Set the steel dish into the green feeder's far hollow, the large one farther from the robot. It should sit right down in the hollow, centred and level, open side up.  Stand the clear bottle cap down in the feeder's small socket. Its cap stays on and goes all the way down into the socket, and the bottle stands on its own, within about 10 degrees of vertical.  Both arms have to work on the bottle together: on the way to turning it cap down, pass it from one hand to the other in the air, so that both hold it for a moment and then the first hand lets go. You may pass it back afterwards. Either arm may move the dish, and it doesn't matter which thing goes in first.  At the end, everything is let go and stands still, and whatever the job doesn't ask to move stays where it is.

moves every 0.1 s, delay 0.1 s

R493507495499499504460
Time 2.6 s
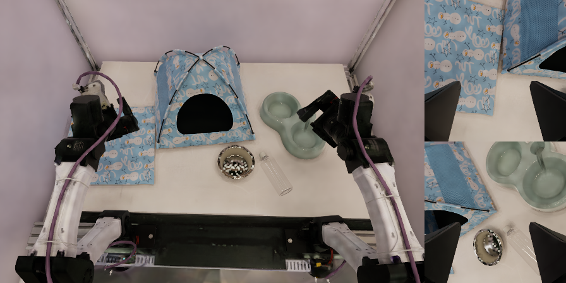C559 R570669372499555584576554465088 L427676374496556583596479519089

R487515491498498507460
R478524485497497512467
R471525482498496516494
R469520483500496517500
R468517485501496518500
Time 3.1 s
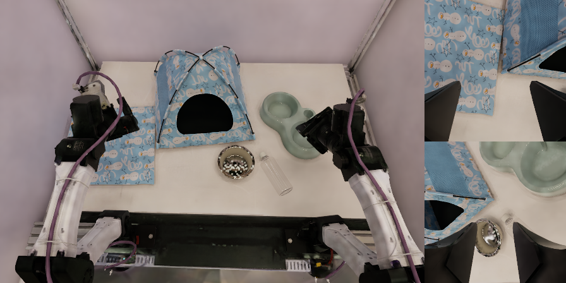C559 R564681366492561579571559462045 L427676374496556583596479519089

R467517487502497519500
R467517488502497519500
R466518487501497519500
R466516488502497520500
R467515489502497520500
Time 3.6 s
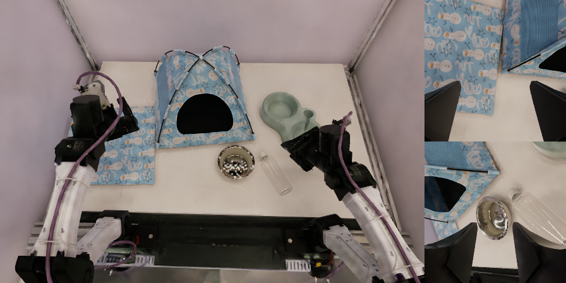C559 R554692358477561576561570462045 L427676374496556583596479519089

R466516488502497520500
R466515488501497521500
R467513489501498520500
R469511491501498520500
R472507493502499518500
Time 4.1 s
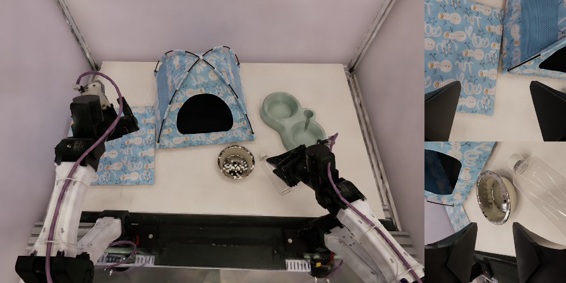C559 R543705351462559572548578461045 L427676374496556583596479519089

R475505495503499517500
R481498498504500513500
R484495500504500512500
R486493501504500510500
R487496501503500509500
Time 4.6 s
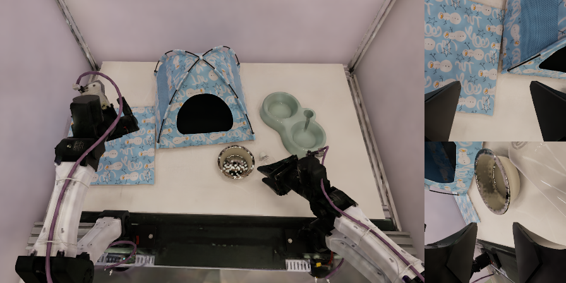C559 R537709347454554570538584460045 L427676374496556583596479519089

R488498500503500508500
R490497501503501507500
R491496502504501507500
R492496502504501506500
R492497502503501506500
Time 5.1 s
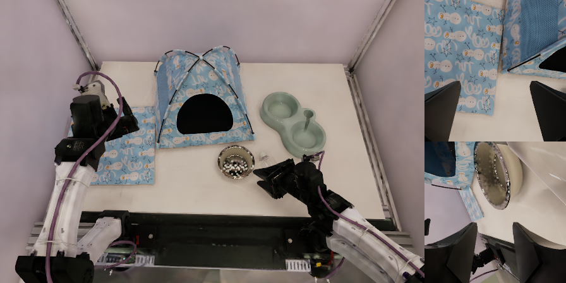C559 R533712345449552569533585460045 L427676374496556583596479519089

R494495503504501505500
R496493505504502504500
R498491506504502503500
R498492505504502503500
R498493505504502502500
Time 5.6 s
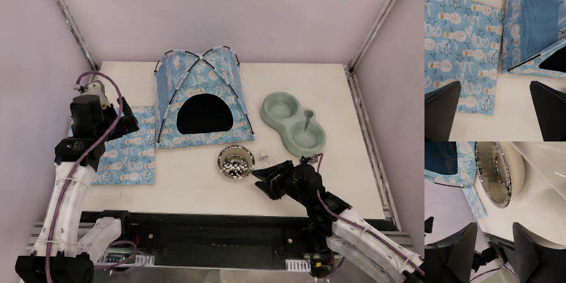C559 R532712345448550569531587461045 L427676374496556583596479519089

R498493505504501502500
R499495504503501501500
R500496503
R500498502
hold
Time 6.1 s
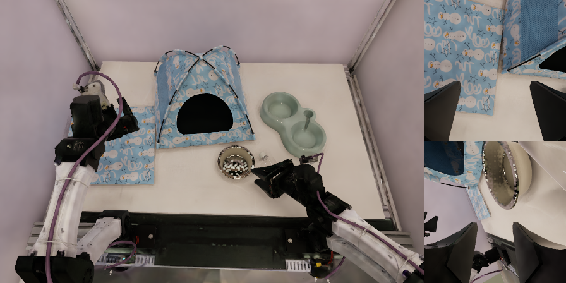C559 R532710346448547571529588463045 L427676374496556583596479519089

hold
hold
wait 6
R498506500496500498500
R495512502492501496500
R491519505487501493500
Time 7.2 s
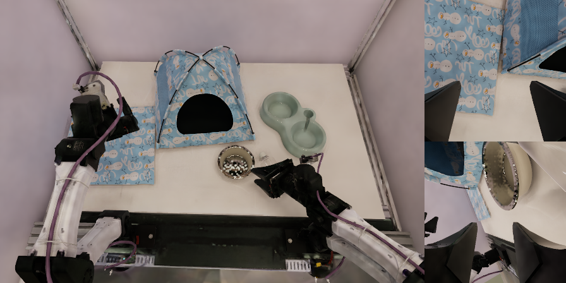C559 R532713346448551569531586460045 L427676374496556583596479519089

R488517510486502492500
R485509518488503493500
R484504522491503494500
R487506520492502495500
R489508516492501495500
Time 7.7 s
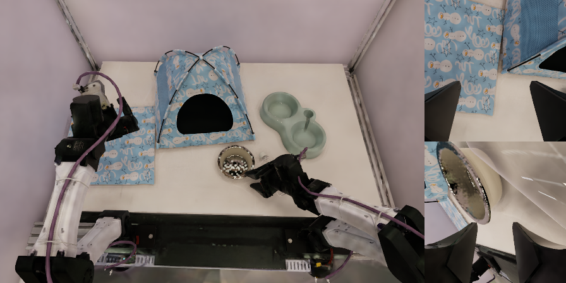C559 R528723349458570557542571443045 L427676374496556583596479519089

R492509511493501496500
R495511507492501496500
R497513504492501496500
R498515503492501495500
R500513500493501496500
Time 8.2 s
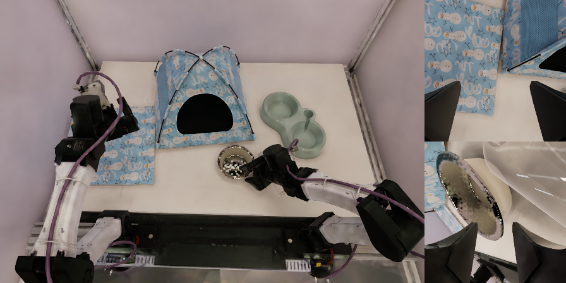C559 R524724355461574555544567440044 L427676374496556583596479519089

R503512496493501497500
R504511492493500498500
R504511492493500498500
R504511492493500498500
R504511492493500498500
R504511491493500498460
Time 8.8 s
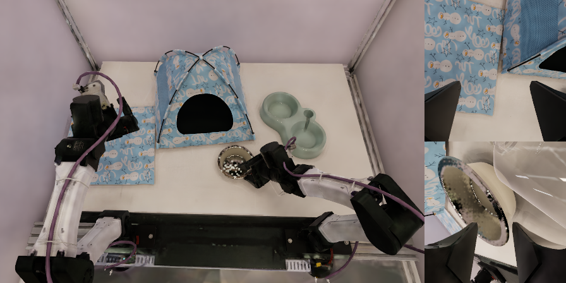C559 R524725356462575555545566440044 L427676374496556583596479519089

R504511491493500498460
R504510492494500498469
R504506493495500498490
R504506493495500498490
R504506494496500498490
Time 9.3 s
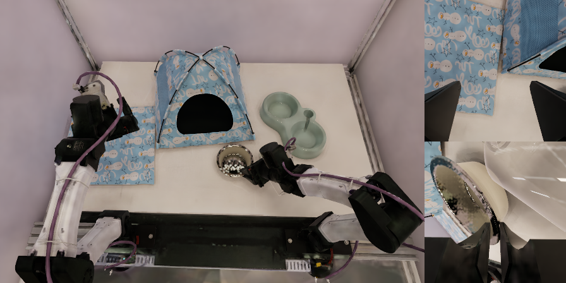C559 R524726356463576554544565439011 L427676374496556583596479519089

R504506494496500498490
R503505494497499498490
R503492494497499498490
R503478494497499498490
R503456494497499498490
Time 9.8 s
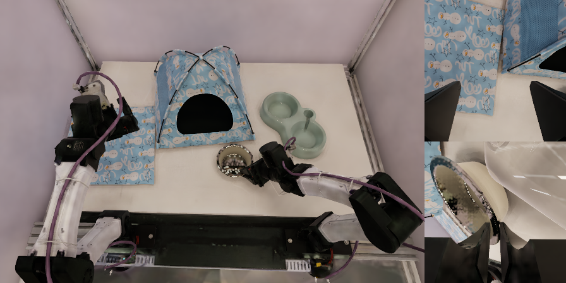C559 R524725354464578551545562436011 L427676374496556583596479519089

R502437498
R503420510504501502490
R505410520508502504490
R519420532509504503490
R530432540508504501490
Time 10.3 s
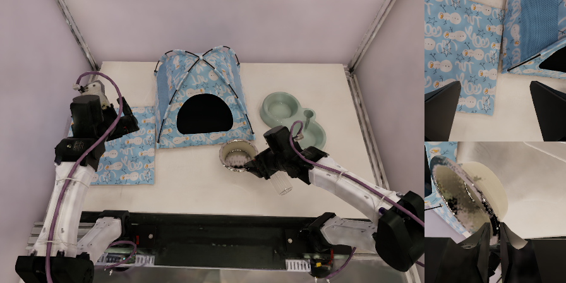C559 R527703355467582546545557431011 L427676374496556583596479519089

R534449542508503501490
R531460542509501500490
R525468540510499500490
R514473532511497501490
R514472538513497502490
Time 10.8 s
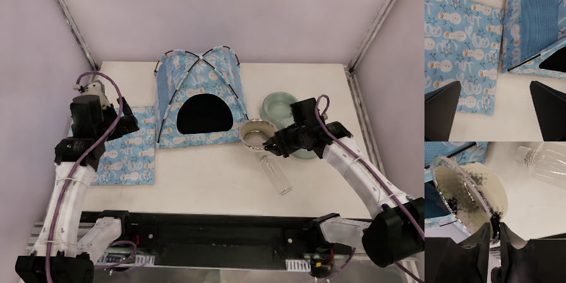C559 R542694366473585545538552424011 L427676374496556583596479519089

R516472543514497502490
R520471551515498501490
R516472546516498501490
R515475546516497501490
R516478548516496501490
